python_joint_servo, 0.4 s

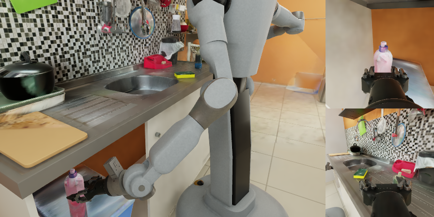R joints -97 15 47 80 64 16 -72, 413 -401 137, 48 85 -23, 88 -48 5, 88. L joints 101 -72 -76 -51 -31 -20 32, 153 719 -258, 79 46 -41, 50 -86 0, 56. Camera -511 885 304, 69 -62 -37, -67 -74 0
right.servo_j([-1.702, 0.254, 0.819, 1.401, 1.125, 0.281, -1.264])
right.gripper.move(0.088)
left.servo_j([1.760, -1.264, -1.334, -0.894, -0.546, -0.354, 0.551])
left.gripper.move(0.056)

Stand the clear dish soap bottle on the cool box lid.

right.servo_j([-1.416, 0.210, 0.502, 1.240, 1.179, 0.305, -1.308])
right.gripper.move(0.089)
left.servo_j([1.679, -1.226, -1.302, -0.846, -0.512, -0.306, 0.487])
left.gripper.move(0.016)
